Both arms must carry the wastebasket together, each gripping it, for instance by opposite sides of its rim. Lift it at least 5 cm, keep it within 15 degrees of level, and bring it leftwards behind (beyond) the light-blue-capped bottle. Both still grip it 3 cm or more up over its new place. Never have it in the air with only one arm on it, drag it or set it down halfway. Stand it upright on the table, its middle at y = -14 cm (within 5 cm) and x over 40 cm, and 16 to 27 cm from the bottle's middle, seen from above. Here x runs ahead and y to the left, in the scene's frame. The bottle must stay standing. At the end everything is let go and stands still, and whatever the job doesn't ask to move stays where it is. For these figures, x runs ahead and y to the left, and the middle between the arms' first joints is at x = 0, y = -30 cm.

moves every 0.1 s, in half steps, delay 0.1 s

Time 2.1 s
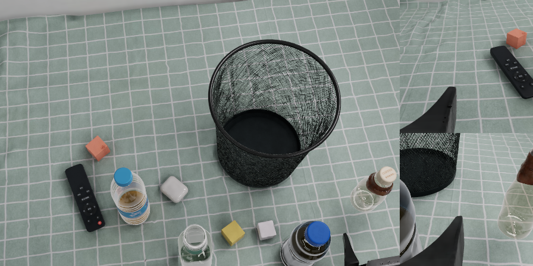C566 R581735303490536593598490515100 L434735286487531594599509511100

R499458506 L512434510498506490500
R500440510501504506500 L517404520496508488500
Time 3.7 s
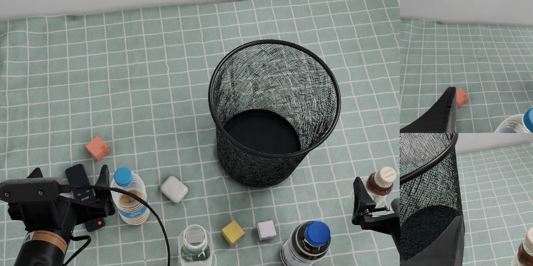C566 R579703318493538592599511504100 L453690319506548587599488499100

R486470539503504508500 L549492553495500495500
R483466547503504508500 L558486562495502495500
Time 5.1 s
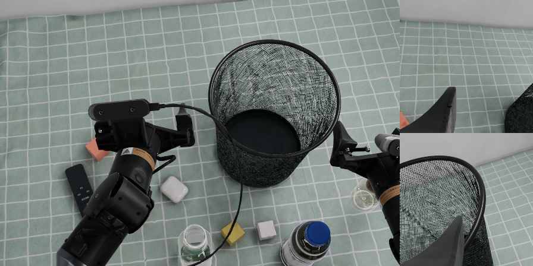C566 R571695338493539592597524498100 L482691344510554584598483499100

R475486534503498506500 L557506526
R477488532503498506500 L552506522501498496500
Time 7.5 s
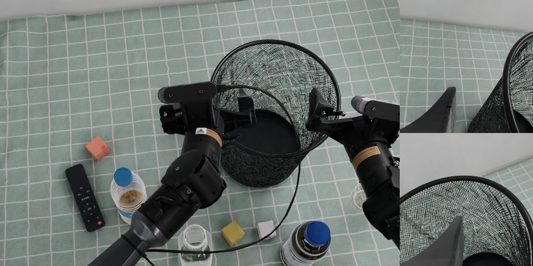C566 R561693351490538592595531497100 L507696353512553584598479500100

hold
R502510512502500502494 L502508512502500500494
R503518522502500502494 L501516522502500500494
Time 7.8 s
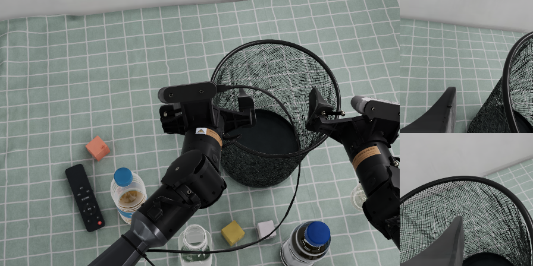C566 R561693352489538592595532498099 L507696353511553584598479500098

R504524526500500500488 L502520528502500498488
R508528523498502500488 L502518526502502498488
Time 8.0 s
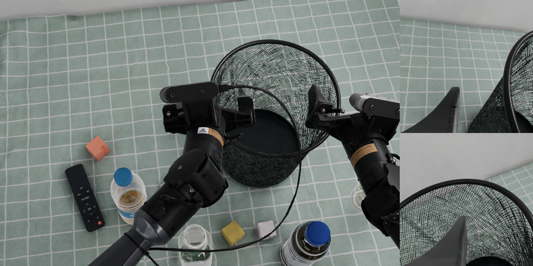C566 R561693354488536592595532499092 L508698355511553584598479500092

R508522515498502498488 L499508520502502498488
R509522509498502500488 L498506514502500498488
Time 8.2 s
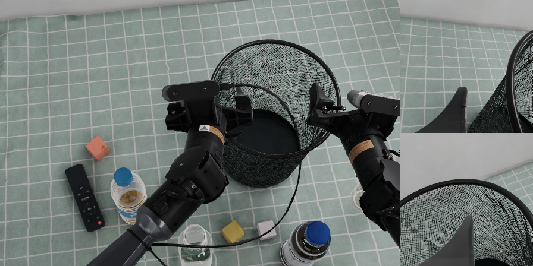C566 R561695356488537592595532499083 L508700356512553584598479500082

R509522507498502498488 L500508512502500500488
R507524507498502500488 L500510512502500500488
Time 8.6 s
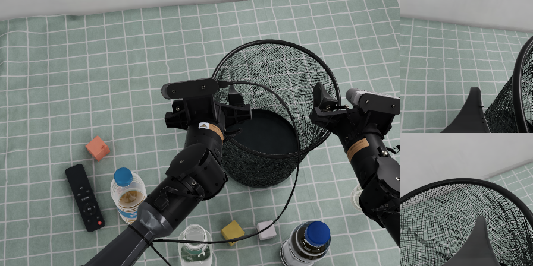C566 R561697357488536592595532499064 L508701358511553584598479500064

R509522505498502498488 L500514510500502500488
R509518503498502498488 L497512507500500500488
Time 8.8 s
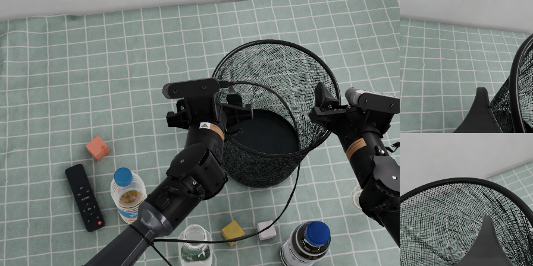C566 R561698358488536592594533499055 L508702358512552584598478499054

R508512501498502498488 L497508505500500500488
R510510498498502500488 L497506505500500500488
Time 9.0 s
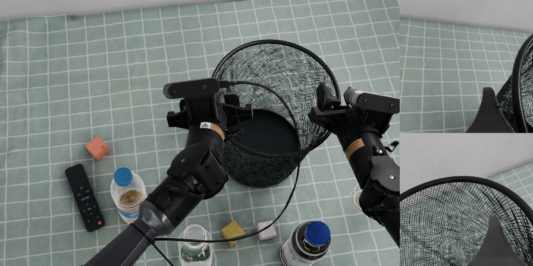C566 R561699358488536592595533500048 L508702359512553584598478499047

R510510498498502500488 L497506505500500500488
R510510498498504500488 L495506505500500500488
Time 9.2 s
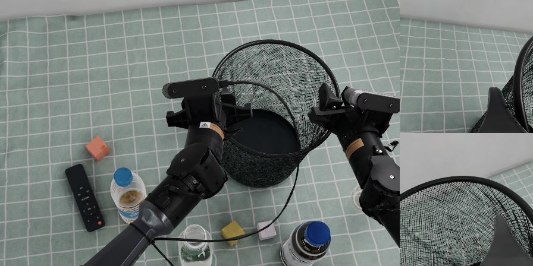C566 R561699358488536592595533500037 L508702359512552584598478500036

R508506497498502498488 L496506503500500500488
R506504499498502498488 L498504500498500500488
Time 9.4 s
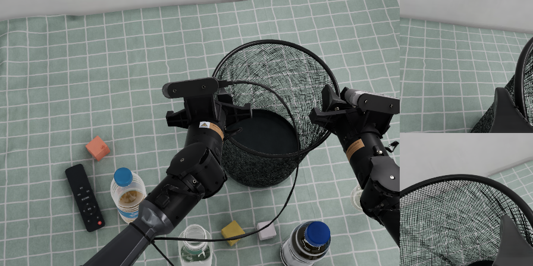C566 R561700358488536592595533499030 L508702359512552584598478500029

R504502499500502498488 L500502500500500500488
R504500499500502500489 L500500500500500500489
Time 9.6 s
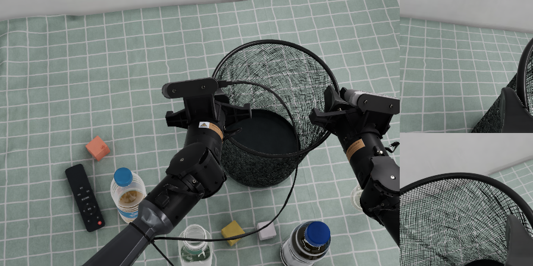C566 R561700358488537592595532499018 L508703359512552584598478500017

R502500500500502500491 L500500500500500500491
R500500500500500500493 L498500500500500500494
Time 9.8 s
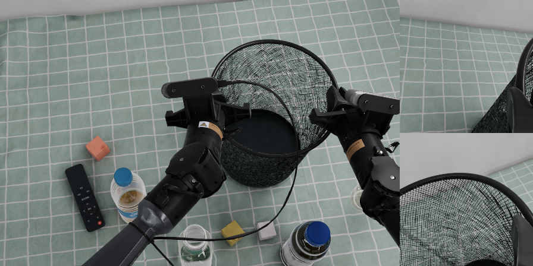C566 R561700358488537592595533499011 L508703360512552584598478500010

R500500500500500500495 L500500500500500502494
R500500498500500498495 L500500498498502502495
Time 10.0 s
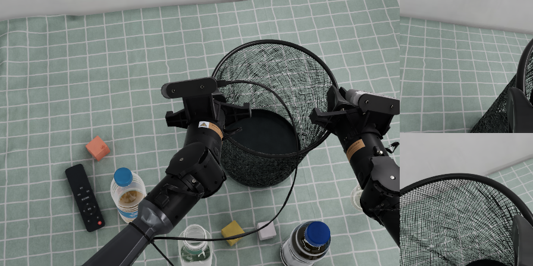C566 R561700358488537592594533499011 L508703360512552584597477500009

R500500500500500498504 L500500500500502502504
R498490500 L498490500
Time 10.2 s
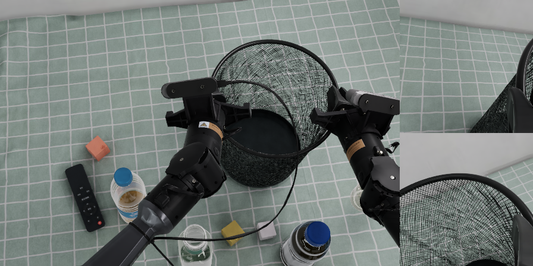C566 R561700358489537592594533498011 L508703360512552584597477500009

R498480498 L500480498
R496454501 L496456499
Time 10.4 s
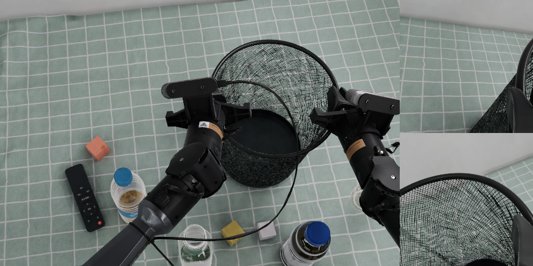C566 R562700358489538592594533498011 L508703360512552584597477500009

R494428501 L492432499
R471404511506494499500 L468410503502498500500
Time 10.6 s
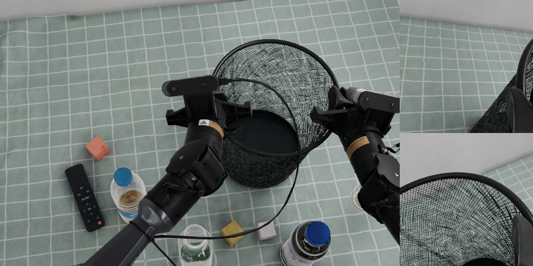C566 R562700358490539591594533496010 L508702360512553584598478500009

R450392520506492499500 L446398506502496500500
R429414527506490501500 L427422511502494502500
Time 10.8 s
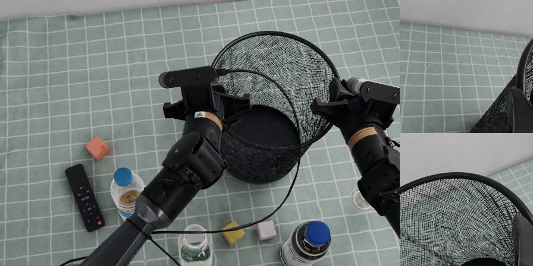C566 R560692359490540591595532496010 L506695360512553584597478501009

R418440531506488501500 L415446513502492502500
R416458533506488501500 L413464514502492502500
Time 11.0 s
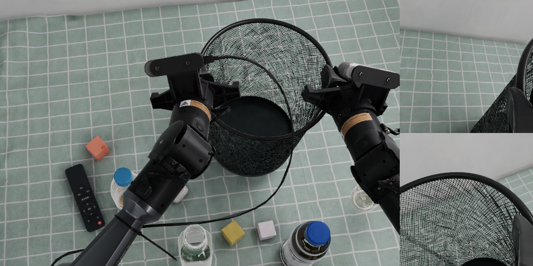C566 R554687362488540591595532498010 L501689362510554584597478503009

R414466536506488501500 L413472516502492502500
R414468536508488501500 L413476516504492501500
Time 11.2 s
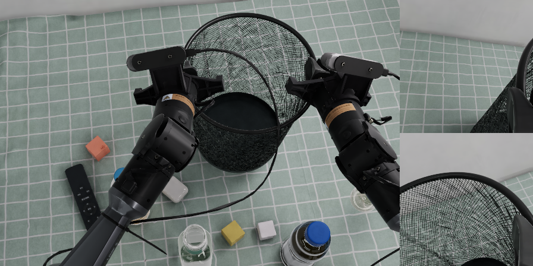C566 R549686364486541590595533500010 L495688363508554584597478505009

R414468536508488501500 L416480517504492499500
R416470535510488500500 L418482517504492499500
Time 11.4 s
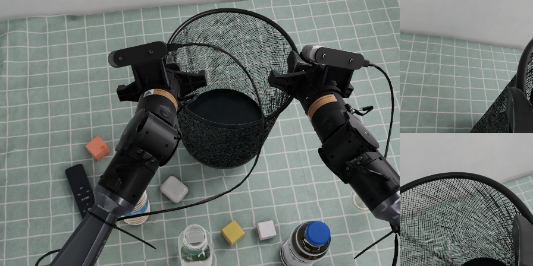C566 R540686368483541590594533503010 L486688365505555584597479508009

R416470533510488500500 L418482517504494499500
R416470533510488500500 L418482517506494499500
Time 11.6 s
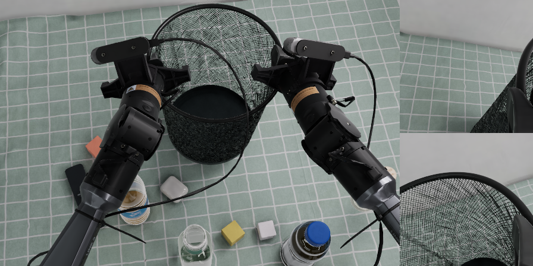C566 R534686371480541589594533505010 L480688367503555584597479511009

R414468534510488500500 L416482517506492499500
R414466534510488500500 L418482517506492499500
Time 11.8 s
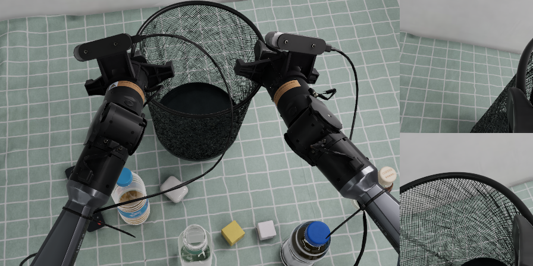C566 R527686374478541589594534507010 L473688368501555584597479513009

R414466532510488500500 L420482517506492499500
R416470531510488498500 L419488515504492499500
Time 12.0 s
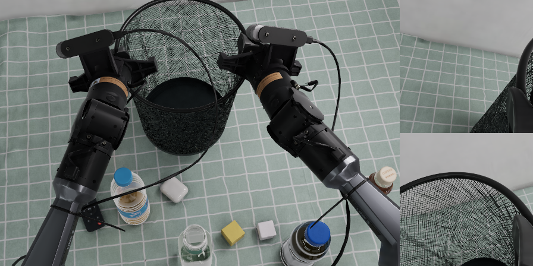C566 R519686377476540588594533510010 L466688370498554584597479515009

R416474531508486501500 L419490515504492499500
R416476529508486501500 L421492514504492499500
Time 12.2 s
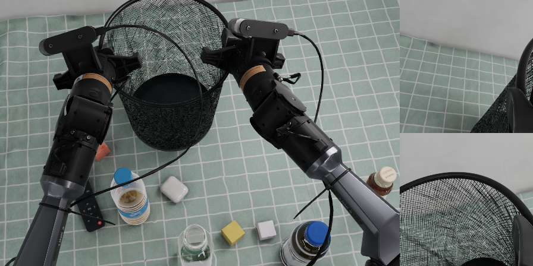C566 R514686379475540588594533512010 L461688372497554584596479517009

R442474519508490501500 L447490510504496497500
R450476516508492501500 L455492509506496499500
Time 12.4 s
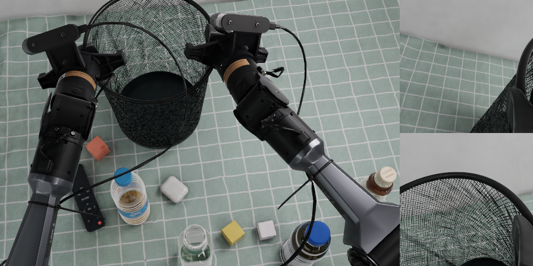C566 R506687383471540587593534515010 L453689373494555584596480520009

R456476517510492498500 L459494510506496497500
R454478517510492500500 L459494512506496499500
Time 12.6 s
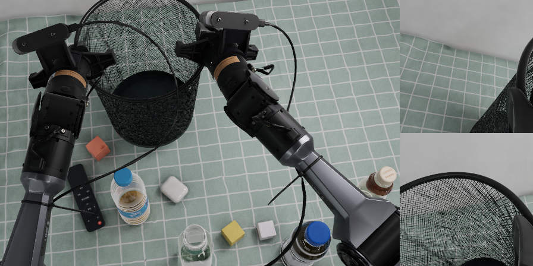C566 R502687384470540587593533516010 L449689374493555584595479522009

R460480514508492501500 L463494510
R467478511508494501500 L469494509
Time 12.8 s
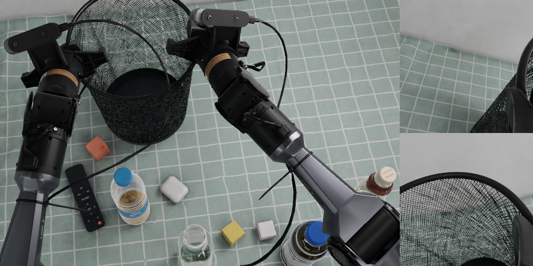C566 R498688386469540586593533518010 L445690374492554584595479523009

R473476508508494501500 L477492508504498499500
R479474507508494501500 L481492507
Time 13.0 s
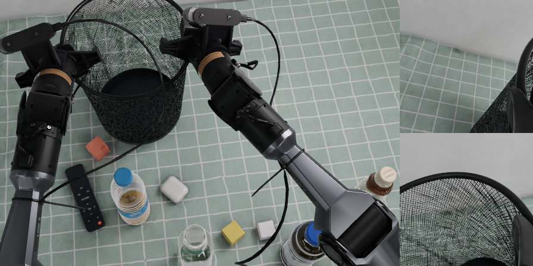C566 R496689387468540586592533518010 L443691375491555583595479524009

R481474505508494501500 L485490506
R483474505508494501500 L485492506
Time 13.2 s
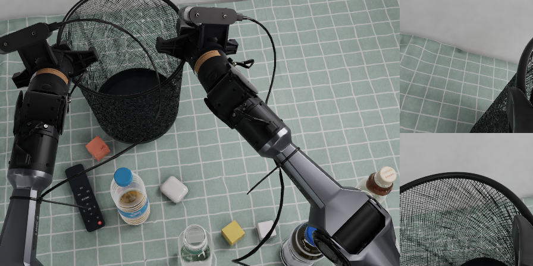C566 R494690388468540586592533519010 L441692375491555583595479524009

R483476505508494501500 L485492506
R483476505508496501500 L485492506506500499500
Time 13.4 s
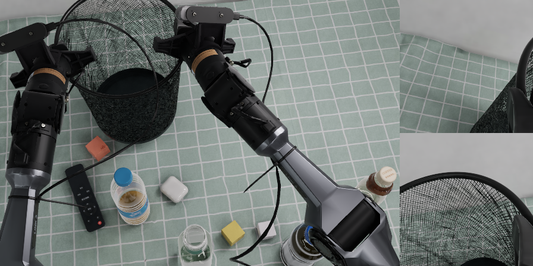C566 R493690388467541585592533520010 L440692376490555583595479525009

R486472502510496502500 L489486506506500501500
R492470499510496502500 L494484503506500501500
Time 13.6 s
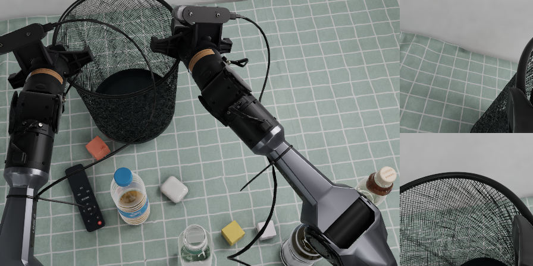C566 R492691389467541585592533520010 L439693376490555583594479525009

R496468499509496503500 L498482502506500499500
R496468499509496503500 L498482502506500499500
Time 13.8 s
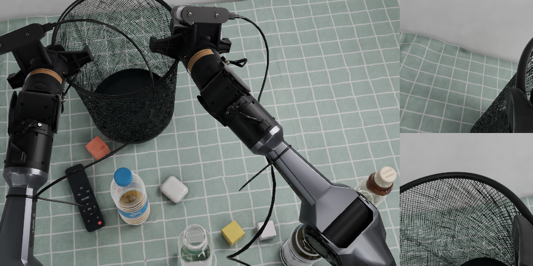C566 R491691389467541585592533520010 L439693376490555583594479525009

R496466499510496502500 L498482502506500499500
R496466499510496502500 L498482502506500499500
R496468499509496503500 L498482502506500499500
R496470499509496503500 L498484502506500499500
R496472499508496501500 L498486502
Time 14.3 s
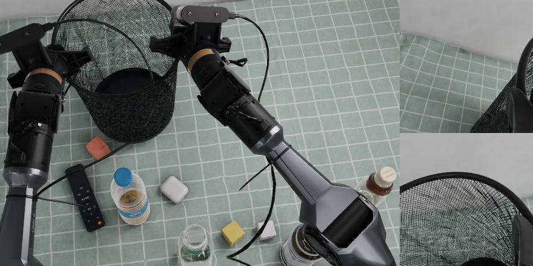C566 R491691389467541585592533520010 L439693376490555583594479525009

R495480497506498501500 L498490500
R495484497 L498492498
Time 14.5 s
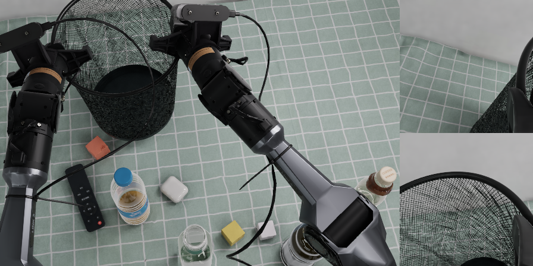C566 R491690389467539586592532521010 L439692377491554584594478525009

R497488496
R500492498
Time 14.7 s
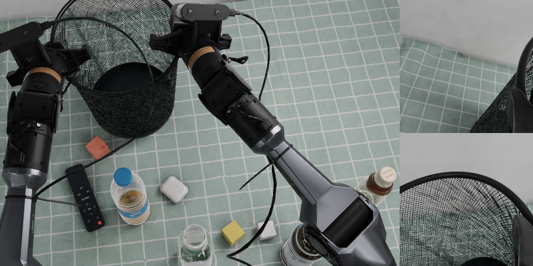C566 R491689389466538586592532522010 L439691377491553584594478524009

R500494498
R500496498
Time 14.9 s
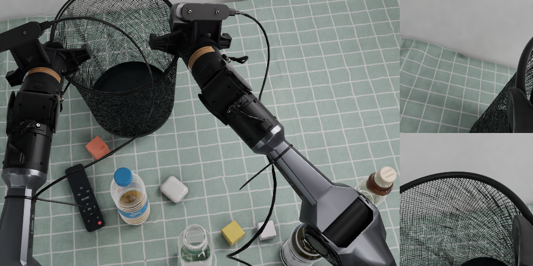C566 R491688389466538586592532522010 L439691377491553584594478524009

R502496498
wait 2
L500504500
